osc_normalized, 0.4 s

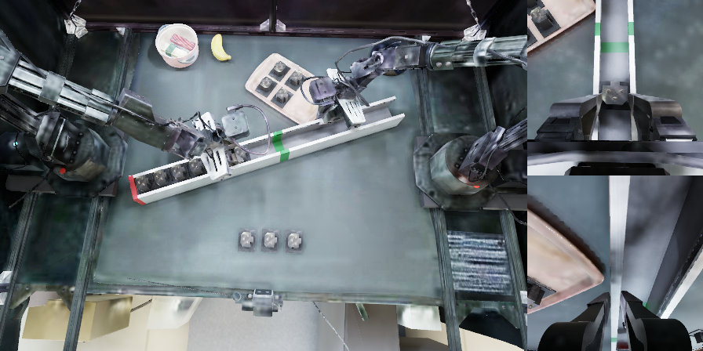R 117 -129 61, -18 46 -87, -93 -36 0, 8. L 12 76 78, 20 -52 -83, -94 -34 -1, 32. Camera -270 -1 813, 30 2 -96, 4 -100 -1

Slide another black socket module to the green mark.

[0.000, 0.000, 0.000, 0.000, 0.000, 0.000, 1.00, 0.158, -0.430, -0.005, 0.000, 0.001, 0.004, 0.25]
